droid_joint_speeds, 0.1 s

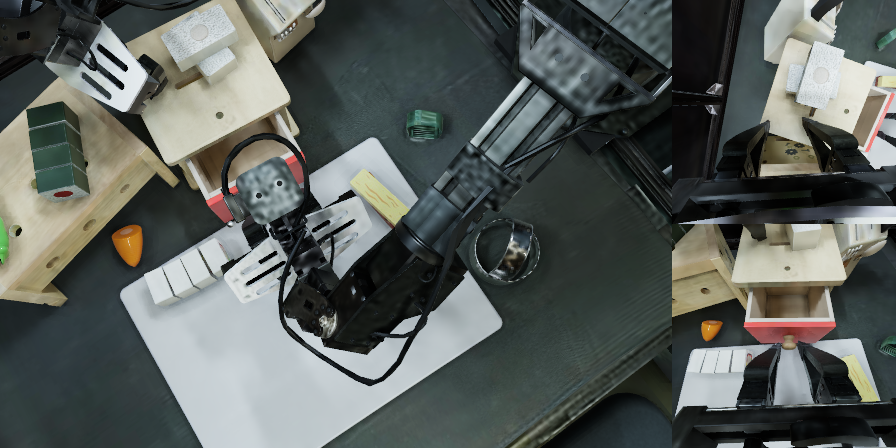R joints 12 31 2 -49 80 127, 64 -33 63, 77 -5 -64, -7 -100 -1, 23. L joints 31 20 -5 -7 48 18, 255 2 120, 12 -42 -90, -96 -27 0, 49. Camera -119 -8 705, 19 -11 -98, -57 -82 -2

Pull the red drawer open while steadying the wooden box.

[0.17, 0.09, -0.16, 0.09, 0.16, 0.05, 0.82, 0.00, 0.00, 0.00, 0.00, 0.00, 0.00, 0.22]
